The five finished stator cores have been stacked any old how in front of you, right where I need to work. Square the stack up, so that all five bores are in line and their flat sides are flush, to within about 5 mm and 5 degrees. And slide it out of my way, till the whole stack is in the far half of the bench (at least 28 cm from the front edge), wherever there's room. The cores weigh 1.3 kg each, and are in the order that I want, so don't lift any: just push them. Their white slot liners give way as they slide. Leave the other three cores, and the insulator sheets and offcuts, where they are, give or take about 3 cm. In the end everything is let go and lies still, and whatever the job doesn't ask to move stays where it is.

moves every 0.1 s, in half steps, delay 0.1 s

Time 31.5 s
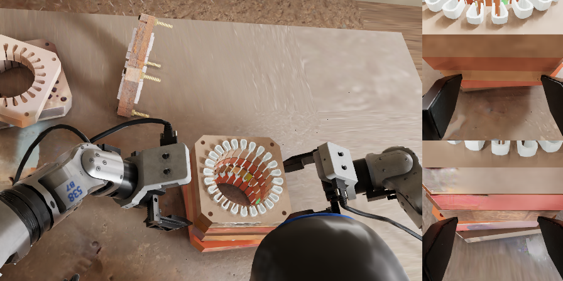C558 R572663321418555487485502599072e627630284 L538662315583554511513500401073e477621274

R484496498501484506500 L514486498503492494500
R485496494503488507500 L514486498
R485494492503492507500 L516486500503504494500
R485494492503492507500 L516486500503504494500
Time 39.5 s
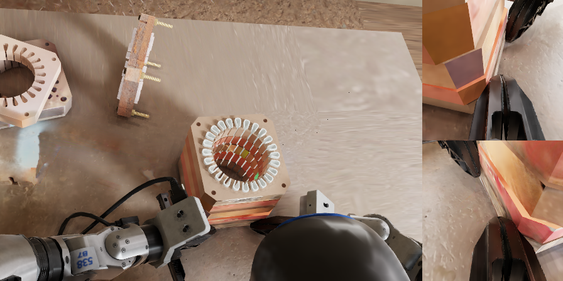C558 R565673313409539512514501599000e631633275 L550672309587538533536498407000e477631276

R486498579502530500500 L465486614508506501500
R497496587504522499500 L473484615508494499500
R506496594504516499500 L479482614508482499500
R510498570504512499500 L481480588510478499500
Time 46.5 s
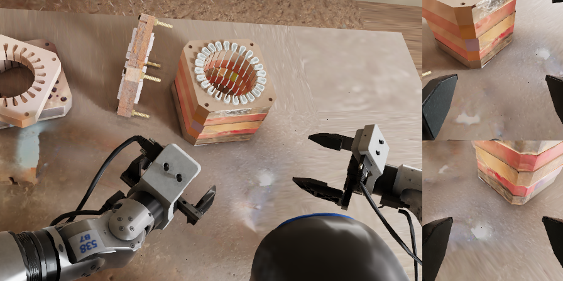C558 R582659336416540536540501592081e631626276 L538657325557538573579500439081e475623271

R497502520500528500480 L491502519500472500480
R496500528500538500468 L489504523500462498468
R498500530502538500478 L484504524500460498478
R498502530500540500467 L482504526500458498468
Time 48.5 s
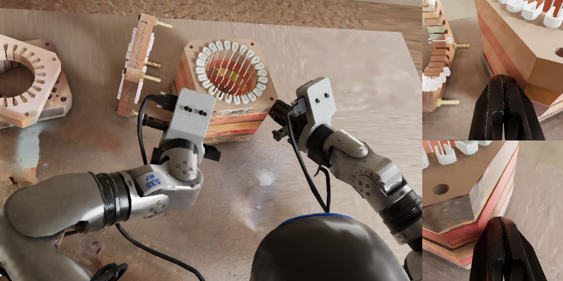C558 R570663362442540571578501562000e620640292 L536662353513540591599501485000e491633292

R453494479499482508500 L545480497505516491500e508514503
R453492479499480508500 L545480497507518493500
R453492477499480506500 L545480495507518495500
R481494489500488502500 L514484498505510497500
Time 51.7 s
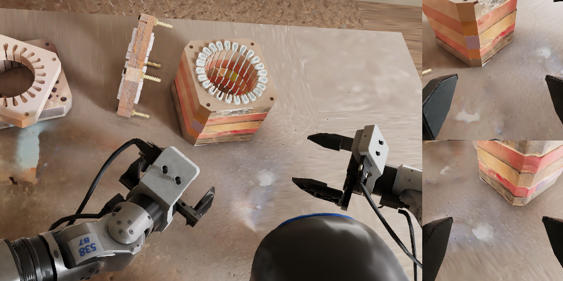C558 R582659336415539536539501592081e631630275 L537657325556538574580500440081e474628269

hold
hold
hold
hold
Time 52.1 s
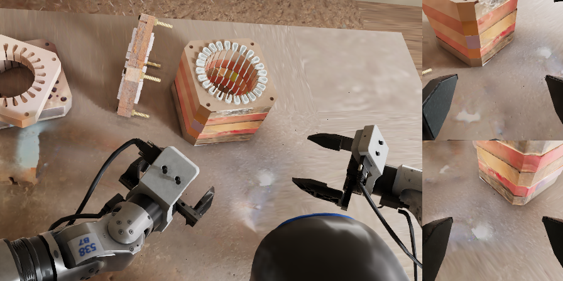C558 R582659336415539536539501592081e631630275 L537658325556538574580500440081e474628269

hold
hold
hold
hold
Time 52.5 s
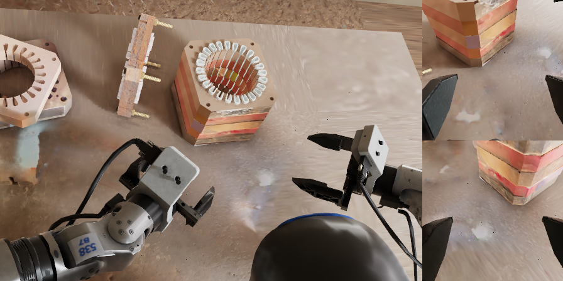C558 R582659336415539536539501592081e631630275 L537658325556538574580500440081e474628269

hold
hold
hold
hold
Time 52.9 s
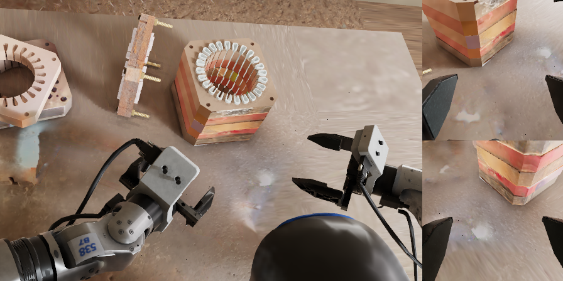C558 R582659336415539536539501592081e631630275 L537658325556538574580500440081e474628269

done
